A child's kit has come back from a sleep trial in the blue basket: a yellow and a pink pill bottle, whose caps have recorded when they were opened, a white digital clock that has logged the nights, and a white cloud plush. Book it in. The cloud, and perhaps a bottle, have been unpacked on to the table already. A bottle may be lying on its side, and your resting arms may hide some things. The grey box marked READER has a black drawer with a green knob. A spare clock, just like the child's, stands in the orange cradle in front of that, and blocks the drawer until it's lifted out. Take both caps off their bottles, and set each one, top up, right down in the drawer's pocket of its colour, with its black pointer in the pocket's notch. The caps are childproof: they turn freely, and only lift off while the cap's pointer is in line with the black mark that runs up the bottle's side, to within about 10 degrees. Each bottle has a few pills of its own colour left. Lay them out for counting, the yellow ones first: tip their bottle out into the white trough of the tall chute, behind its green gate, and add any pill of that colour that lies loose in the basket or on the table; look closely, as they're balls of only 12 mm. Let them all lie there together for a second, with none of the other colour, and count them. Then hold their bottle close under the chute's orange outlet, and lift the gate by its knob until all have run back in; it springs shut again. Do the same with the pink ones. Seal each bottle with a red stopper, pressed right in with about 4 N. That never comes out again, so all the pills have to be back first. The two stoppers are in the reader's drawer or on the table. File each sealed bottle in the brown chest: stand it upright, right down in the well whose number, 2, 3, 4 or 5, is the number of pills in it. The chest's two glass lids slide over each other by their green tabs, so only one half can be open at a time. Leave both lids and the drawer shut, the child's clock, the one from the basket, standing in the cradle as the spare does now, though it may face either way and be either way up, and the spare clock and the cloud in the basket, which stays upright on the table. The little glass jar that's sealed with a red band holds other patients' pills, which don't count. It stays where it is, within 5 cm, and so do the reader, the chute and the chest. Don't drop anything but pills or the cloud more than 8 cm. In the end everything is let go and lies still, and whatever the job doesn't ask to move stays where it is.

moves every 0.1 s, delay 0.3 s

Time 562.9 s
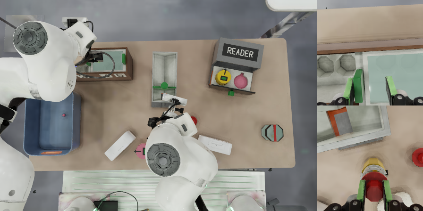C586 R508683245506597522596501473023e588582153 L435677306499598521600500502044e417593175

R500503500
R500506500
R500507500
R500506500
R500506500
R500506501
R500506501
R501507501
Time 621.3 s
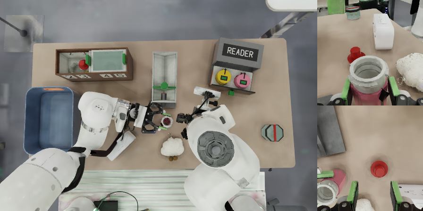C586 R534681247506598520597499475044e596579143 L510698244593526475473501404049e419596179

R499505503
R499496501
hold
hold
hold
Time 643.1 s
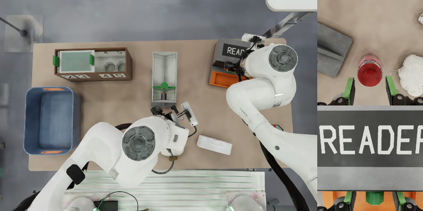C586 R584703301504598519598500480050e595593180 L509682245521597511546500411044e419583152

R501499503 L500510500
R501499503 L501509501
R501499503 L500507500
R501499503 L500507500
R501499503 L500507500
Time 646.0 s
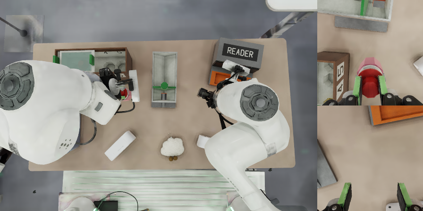C586 R548675264502599514592503461062e596580151 L468650272523597511512508401022e409581152

R448497468498508501500 L495506548501504500490
R446501470497508501500 L498508541
R445505475497507500500 L501502521
R444507477497507500500 L501497507
R444510479498508500500 L499494497
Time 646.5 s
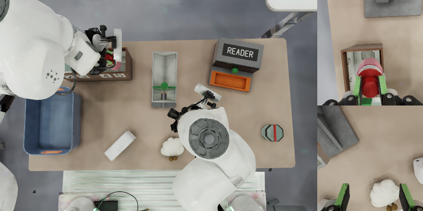C586 R520670245501600509585504448067e593580147 L459652300523597511501511401022e416592174

R445513481498507500500 L499496498
R444514483498507500500
R444514484497507500500 L500498500
R444513484497507499500
R444514484498507499500
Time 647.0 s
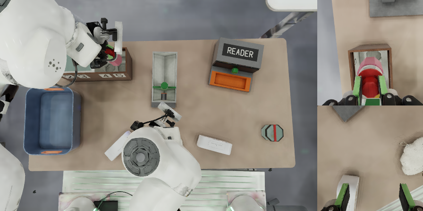C586 R490676232500600504578503437067e581585156 L459652304523597510501510401022e417595179

R461521488499505499500
R479528494499503499500
R496517500
R499504500
R501495499
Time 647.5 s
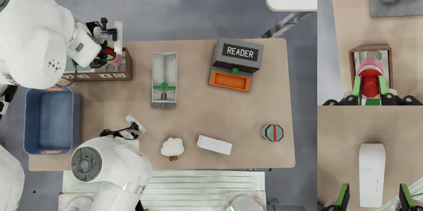C586 R463686224500600500571500429067e565595165 L459652304523597511500511401022e417595179

R502498499
R502500499
R502500499
hold
hold
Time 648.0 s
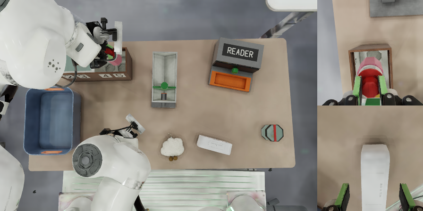C586 R462689224500600499570500429067e564597166 L459652304523597511500511401022e417595179

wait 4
R500509500 L500511502499500500490
R500517500500501500500 L500521503498500500490
R499523501 L501528505497500500490
R498523502 L502526504
R499521501 L502523503498501500490
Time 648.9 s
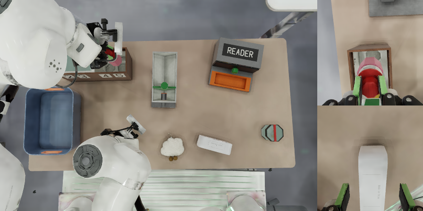C586 R463691224501600499570499428067e564597166 L459654303523597510501510400022e417596179

R499521501 L502523503497501500490
R498512501 L501514503
R498504501501500501460 L501512503
R499498500501500501460 L502511501499500499490
R500500500500500500460 L503516502
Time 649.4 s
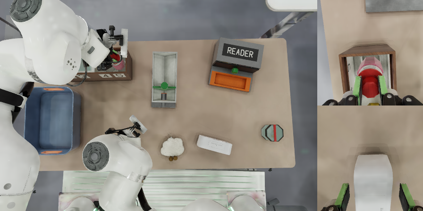C586 R463702224501600500570499428067e562599167 L459668305522597505500505400022e419599183

R500501500500500500460 L502510503
R499501500500500500460 L501506502499500499490
R499501500500500500460 L501506501
R499501500500500500460 L501509501
L502508502499501500490
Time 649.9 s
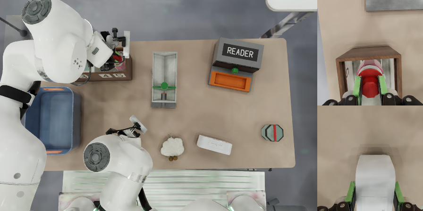C586 R463702224500600500570500428047e562599167 L460674306522597504501504400022e420601185

L502506501
L501506502
L501506502499500499490
L501503502
hold
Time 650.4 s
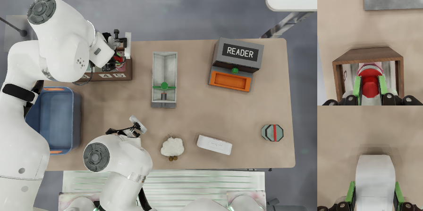C586 R463702224500600500570500428047e562599167 L460677306522598502500502400022e420603187

hold
hold
hold
hold
hold
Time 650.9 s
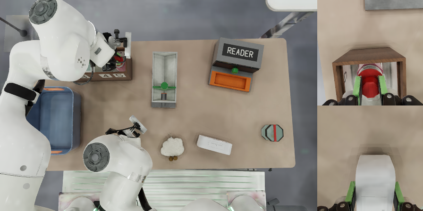C586 R463702224500600500570500428047e562599167 L460678306522597502500501400022e420603187

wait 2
L500503500
L500506499499500499490
L500507500
L500507500
L500506500
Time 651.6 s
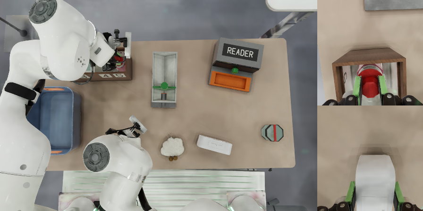C586 R463702224500600500570500428047e562599167 L460679306523597501500501400022e420604188

L501506500
L500506500
L500506500
L500506500
L500506501
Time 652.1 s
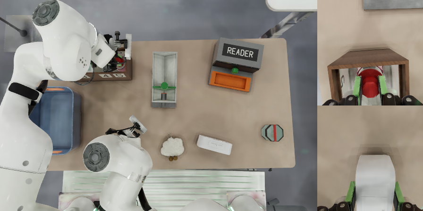C586 R463702224500600500570500428047e562599167 L460682306524597500500500400022e420604188

L500507500
L500507500
L500506500
L501506500
L501506500
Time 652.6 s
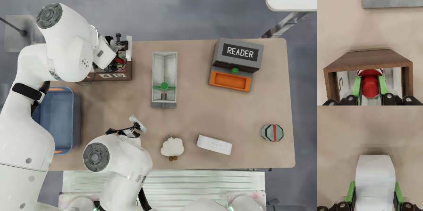C586 R463702224500600500570500428047e562599167 L460686306523597500500500400022e420605189

L500504500
L500500500
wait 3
R506485501500501500490 L500500500500500500514
R512468502500503500490 L500500500500500500512
R537461506499507500490 L500499500500500500512
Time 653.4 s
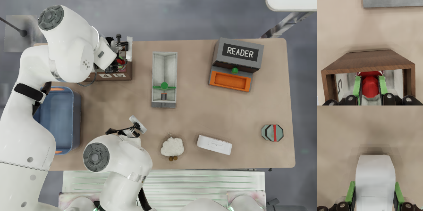C586 R463702224500600500570500428047e563598167 L460687306524597500500500400022e420605189

R557467507499511500490 L500499500500500500506
R567479510500512500490 L500482500
R562480508500511501490 L499465499
R561479507500512501490 L494460499499491501500
R563479509500512501490 L489470499498483503500
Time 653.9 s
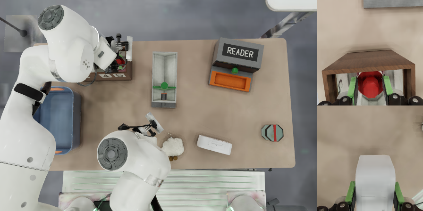C586 R480689228501600500560499420047e573590161 L461686306524597500500500400035e420605188

R563481511500512501490 L486487500498476504500
R561483513500512500490 L484492499497471504500
R561487518500512500490 L482496499498470504500
R560489521500512500490 L482498499499470503500
R559492524500512501490 L483499499500470503505
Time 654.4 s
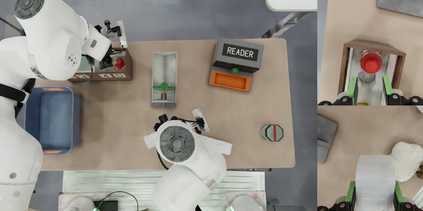C586 R513679235500600500539500408047e590581150 L456671306520598504530498404035e419601185

R559494526500512501490 L483499499501470503505
R556497530500512500490 L482498500501470502505
R554500532500512500490 L483498499501470501500
R551503537500512500490 L482498499502470501500
R550505539500512500490 L482499499503470501500
